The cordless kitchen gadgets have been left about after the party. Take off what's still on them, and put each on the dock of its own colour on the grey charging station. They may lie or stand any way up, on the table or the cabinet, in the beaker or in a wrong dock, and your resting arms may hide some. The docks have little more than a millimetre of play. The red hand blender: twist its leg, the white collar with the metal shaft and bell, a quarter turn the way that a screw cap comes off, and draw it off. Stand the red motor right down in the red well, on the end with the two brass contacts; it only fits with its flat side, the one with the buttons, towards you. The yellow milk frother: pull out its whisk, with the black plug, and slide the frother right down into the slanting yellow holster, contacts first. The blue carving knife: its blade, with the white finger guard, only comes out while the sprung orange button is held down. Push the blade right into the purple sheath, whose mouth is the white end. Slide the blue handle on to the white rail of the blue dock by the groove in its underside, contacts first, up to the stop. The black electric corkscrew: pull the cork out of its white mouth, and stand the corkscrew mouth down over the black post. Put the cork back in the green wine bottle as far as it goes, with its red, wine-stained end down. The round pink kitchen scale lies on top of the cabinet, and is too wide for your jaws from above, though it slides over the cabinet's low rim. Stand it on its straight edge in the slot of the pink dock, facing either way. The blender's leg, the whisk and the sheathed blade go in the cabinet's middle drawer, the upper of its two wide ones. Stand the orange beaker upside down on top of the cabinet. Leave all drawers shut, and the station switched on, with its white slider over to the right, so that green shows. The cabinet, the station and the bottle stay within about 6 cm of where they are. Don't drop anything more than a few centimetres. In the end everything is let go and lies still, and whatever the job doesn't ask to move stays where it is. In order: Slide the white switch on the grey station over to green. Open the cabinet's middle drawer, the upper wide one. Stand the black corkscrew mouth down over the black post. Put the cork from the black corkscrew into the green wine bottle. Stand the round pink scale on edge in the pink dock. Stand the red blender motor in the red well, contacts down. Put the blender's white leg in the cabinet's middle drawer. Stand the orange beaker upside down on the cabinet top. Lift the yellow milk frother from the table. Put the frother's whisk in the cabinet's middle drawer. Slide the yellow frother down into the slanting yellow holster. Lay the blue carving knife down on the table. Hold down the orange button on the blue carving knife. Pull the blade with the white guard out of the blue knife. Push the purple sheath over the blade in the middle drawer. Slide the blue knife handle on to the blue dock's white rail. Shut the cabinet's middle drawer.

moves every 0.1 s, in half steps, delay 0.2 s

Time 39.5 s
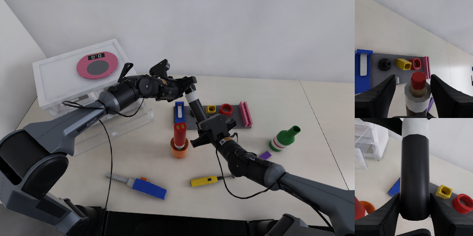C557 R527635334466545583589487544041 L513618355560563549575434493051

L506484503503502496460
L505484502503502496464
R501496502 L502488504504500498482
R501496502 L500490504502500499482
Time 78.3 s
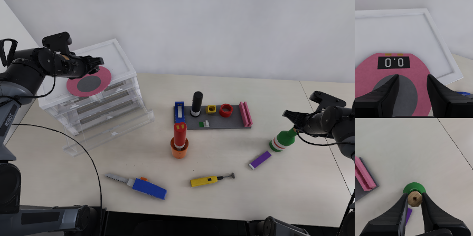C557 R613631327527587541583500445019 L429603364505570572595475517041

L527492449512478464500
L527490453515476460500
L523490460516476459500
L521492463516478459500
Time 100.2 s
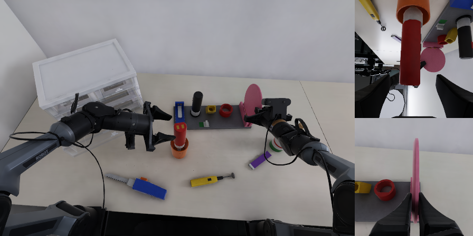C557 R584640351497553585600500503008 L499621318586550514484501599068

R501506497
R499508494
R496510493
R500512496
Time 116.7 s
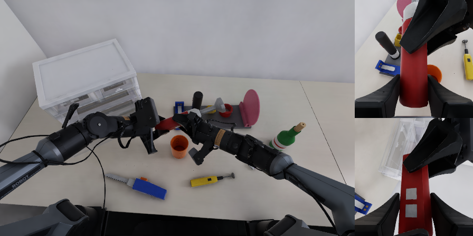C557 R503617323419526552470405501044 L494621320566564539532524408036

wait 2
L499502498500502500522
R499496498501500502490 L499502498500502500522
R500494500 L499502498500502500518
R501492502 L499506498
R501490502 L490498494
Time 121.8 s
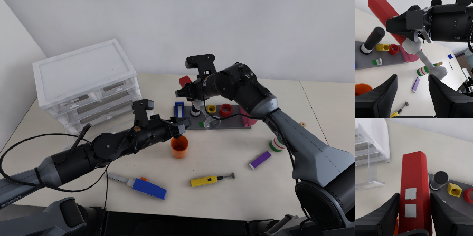C557 R516612349470580552593513533043 L509607316574538556561427469046

R507506505 L523486508478474464500
R506504503 L524484507481476465500
R506502503 L524486507482476467500
R504500503 L523488508480474468500
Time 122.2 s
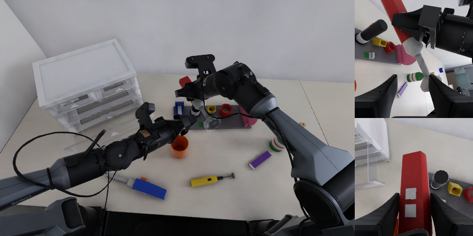C557 R516613349471581551594513532043 L513606317571534561549413491046

R504500503 L522488506480474468500
L515490506485482476500
L512492505488482479500
L512494505488482479500
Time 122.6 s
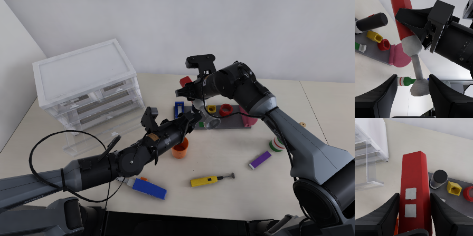C557 R516613349472581551594513532043 L517606317569530566534406507046

L514494504488482479500
L514494504486482478500
L514494504486482478500
L511494503490486482500
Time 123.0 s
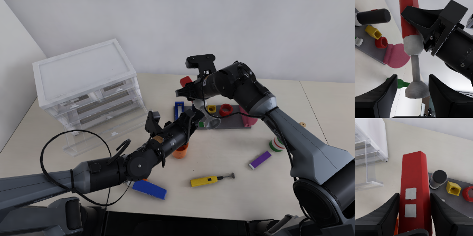C557 R516613349472581551594513532043 L519606318566528570523404517046

L505494504497492490500
L501494502
L501492502
L501492502
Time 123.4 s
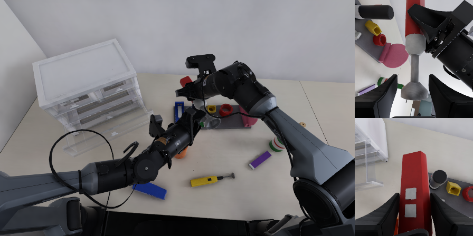C557 R516613349472581551594513532043 L521606318564528572515404523046

L500494500
L500496500
hold
hold
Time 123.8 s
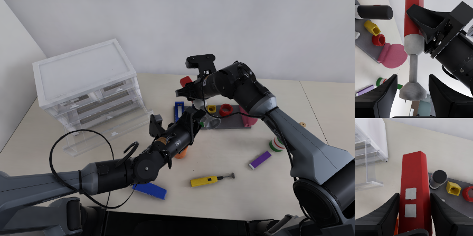C557 R516613349472581551594513532043 L521605318563527573514404523046

hold
L509502516
L514506529
L513506527
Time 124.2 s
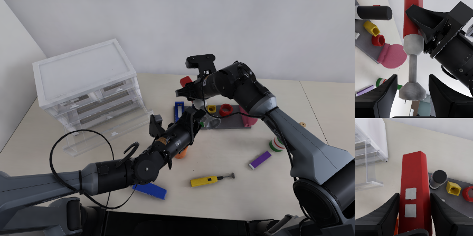C557 R516613349472581551594513532043 L521605318563526573515404522046

L514508525
L513508520
L515508519500500500500
L510506515
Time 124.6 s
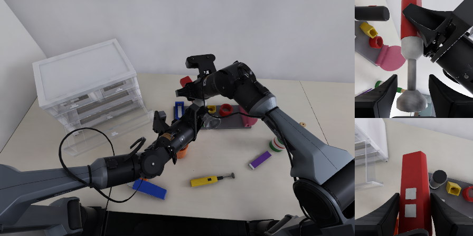C557 R516613349472581551594513532043 L524606322563526573515403521046

L509504513
L509504516
L508504518
L509504516
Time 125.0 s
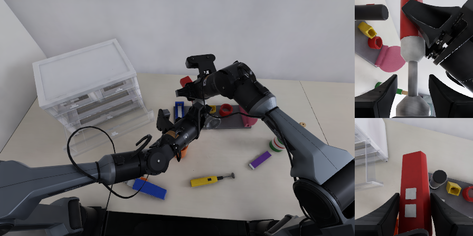C557 R516613349472581551594513532043 L526607324563526573516403520046

L504504511
L503504505
L500502504497500499460
L499502503496500497460
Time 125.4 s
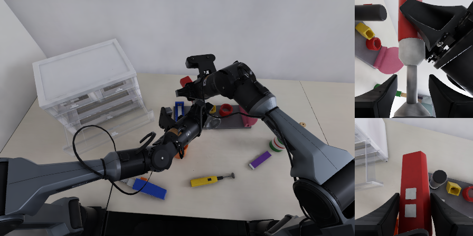C557 R516613349472581551594513532043 L527608326563525574516403520046

L499502503497500499469
L499500503497500499486
L498498501497500499487
L498500501497500499487
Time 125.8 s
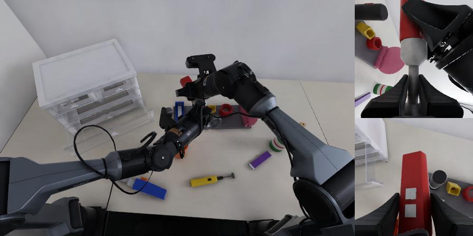C557 R516613349472581551594512532043 L527608326563526573516403521015

hold
hold
hold
hold
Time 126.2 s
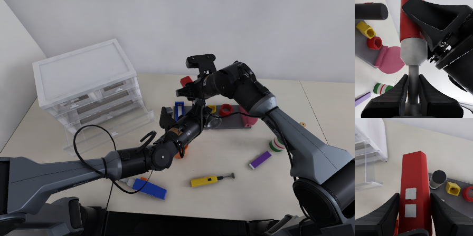C557 R517613349472581551594512532043 L527608326563526573516404521015

R499498498496500514490 L498498501503500496490
R499496498493502524490 L498496501505500493490
R499496498491504533490 L497496499506498490490
R497496499488504536490 L498494501509498488490
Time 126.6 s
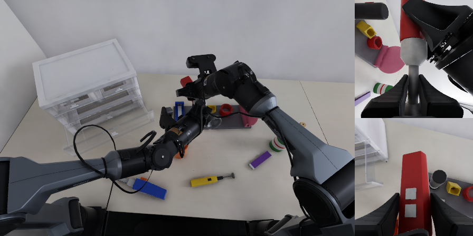C557 R517613349469581550594517531043 L527608326564526572515403522015

R497494499489504538490 L498492501508496486490
R497494499488504536490 L498492501510496485490
R499496498488504536490 L498492501510496485490
R499496498488504536490 L498492501510496485490
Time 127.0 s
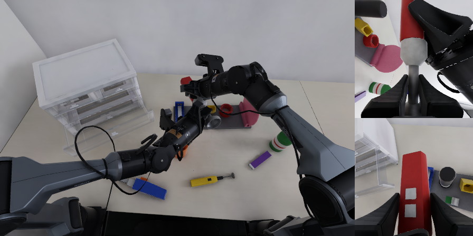C557 R516613349455577546589538525043 L527608326565521573509402520015

R499496498489504538490 L498490501509496484490
R499496498487504539490 L498490501509496484490
R498496496487504539490 L498490501511496483490
R498496496487502539490 L498490501511496483490
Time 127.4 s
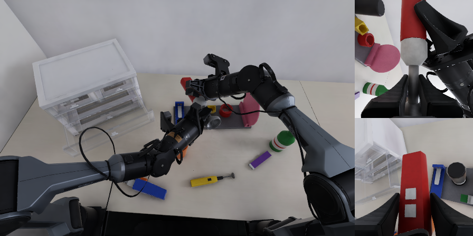C557 R516613349441569542580557518043 L527608326565515575502402518015

R496496497487502539490 L498490501511496483490
R496496497486504537490 L498490501509496484490
R497498495486502537490 L497490499509498484490
R497502495485502538490 L497492499509498484490
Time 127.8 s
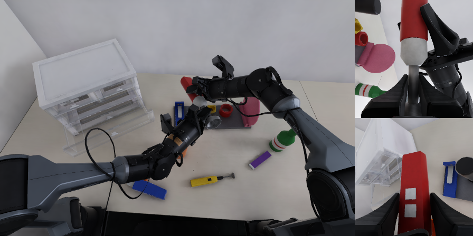C557 R516613350430559540567573511043 L527608327564507576494401514015

R496502493485500540490 L498494496509498484490
R497502495484502541490 L498494496509498484490
R497500495485502540490 L498492496509498484490
R497498495485502540490 L496490497509498484490
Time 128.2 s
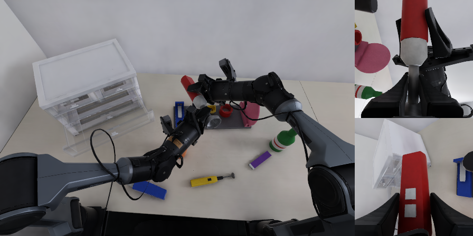C557 R516613350421547539552585504043 L527608327564501577488401512015

R497496495487500539490 L496490497507498484490
R497496495487500539490 L498490496508498486490
R497496495492498527490 L498490496508498489490
R497496495495498516490 L498490496507498492490
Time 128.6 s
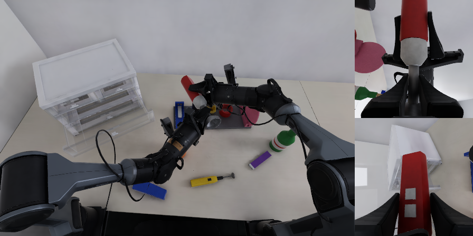C557 R516613350415534539535594495043 L527608327563496577482402510015

R496496493499496510490 L498490496506500494490
R498498492499496507490 L498492496505500497490
R498498492499496507490 L498492496
R498498492498496505490 L498492496
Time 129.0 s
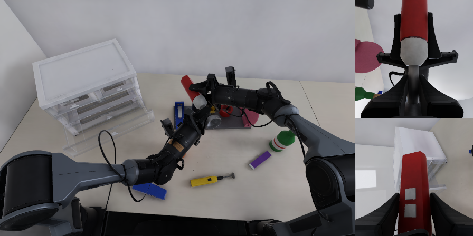C557 R516613350413530540530595494043 L527608327563494578479403509015

R499498494498496505490 L499494498
R498500496 L499496498
L500496500
hold
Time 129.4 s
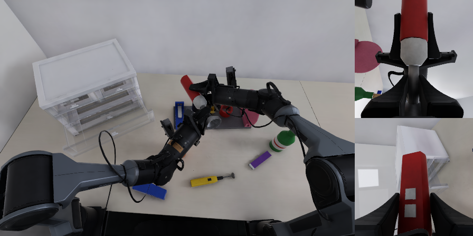C557 R516612349412528538528596494043 L527607326563492577479403508015

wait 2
L501496497
R501502502 L503496496
R502502504501502497490 L504496495
R502502504 L504496495500502500490
R503502505 L506496494
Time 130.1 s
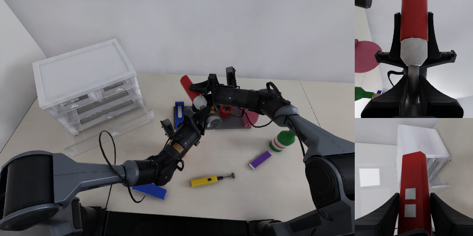C557 R516612349412528538527596494043 L527607326563492577479403508015

R504502507 L506496494
R502502508 L507496492
R501502511 L507494492
R501502511 L506494490
R500500512 L506492490
R498500513 L507490487
R497500515 L507490487
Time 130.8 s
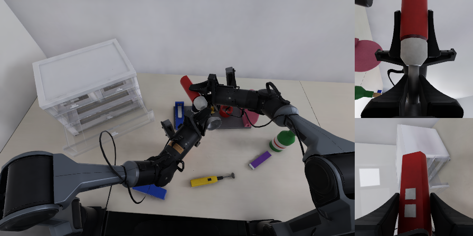C557 R516613349412528538527596493043 L528608325563493577479403508015

R495498516503502496490 L506488485
R494498517 L506486485
R494496517 L507486484
R492496518 L506486485
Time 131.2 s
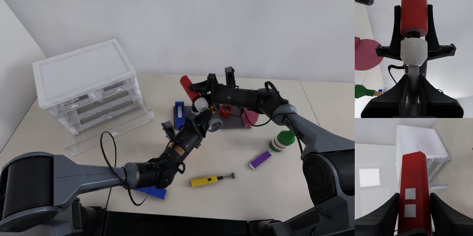C557 R516613351412528538528596493043 L528607324563493577480402508015

R492490514 L506490490
R493488508 L505492493
R497486506 L504492495
R496488505 L504494495
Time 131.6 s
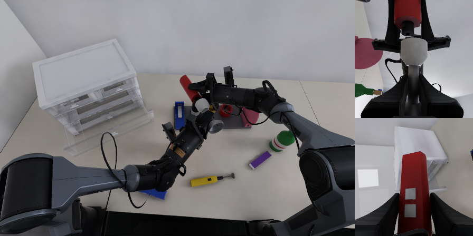C557 R515615352412529538528596493043 L529606323563492577480402507015

R496488505 L504494495
R497488506 L504494495
R497488504 L503496496
R499490503
